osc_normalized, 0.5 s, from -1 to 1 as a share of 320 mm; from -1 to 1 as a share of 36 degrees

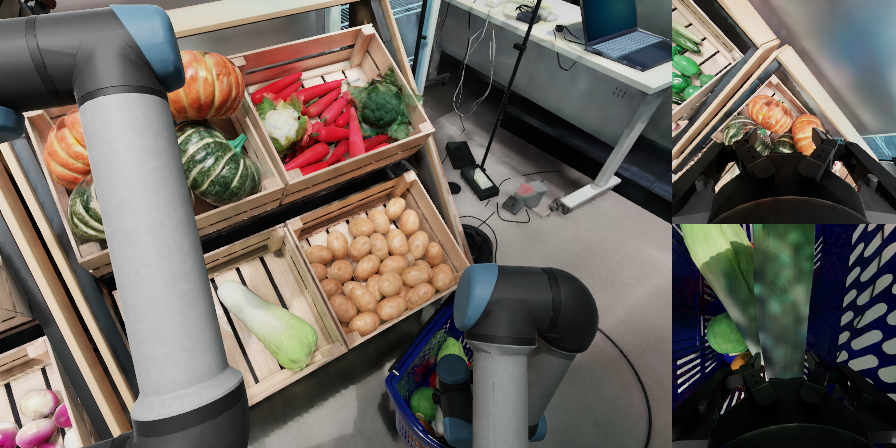R 367 -174 222, -5 -25 -97, -51 -83 24, 71. L 458 608 1201, 65 36 -67, 76 -30 57, 85. Camera -70 142 1459, 69 6 -73, 8 -100 0

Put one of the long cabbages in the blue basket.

[0.000, 0.000, -0.008, 0.000, 0.000, 0.000, 0.27, 0.000, 0.000, 0.000, 0.000, 0.000, 0.000, -1.00]
